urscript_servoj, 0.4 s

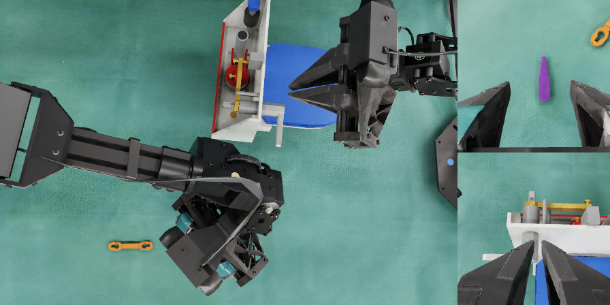R joints -9 -24 38 9 24 -11, 49 -86 250, 6 78 -62, 100 -8 0, 2. L joints -9 41 -22 -26 94 132, -157 41 63, -37 43 -82, 74 67 1, 49. Camera -143 22 801, 20 -4 -98, 2 -100 4
servoj([-0.1621, -0.4271, 0.6595, 0.1594, 0.4250, -0.1995]) # right
rq_move(247) # right
servoj([-0.1540, 0.7091, -0.3755, -0.4524, 1.6433, 2.3089]) # left
rq_move(76) # left

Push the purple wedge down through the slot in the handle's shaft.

servoj([-0.1621, -0.4271, 0.6596, 0.1594, 0.4242, -0.1995]) # right
servoj([-0.1515, 0.7023, -0.3641, -0.4495, 1.6406, 2.3136]) # left
rq_move(82) # left
